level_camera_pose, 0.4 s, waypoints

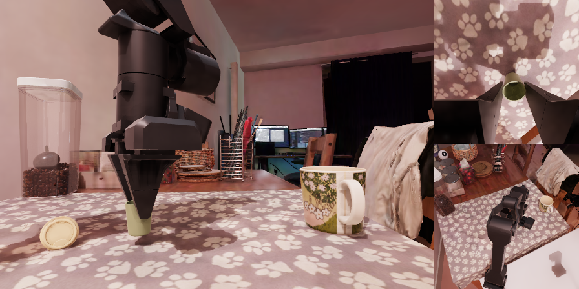R -90 62 276, -3 100 -3, 55 -1 -84, 27. Camera 109, 0 -2 100, 100 2 0
R477515319497600497555499416027

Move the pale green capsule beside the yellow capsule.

R461504319498600497569499428021
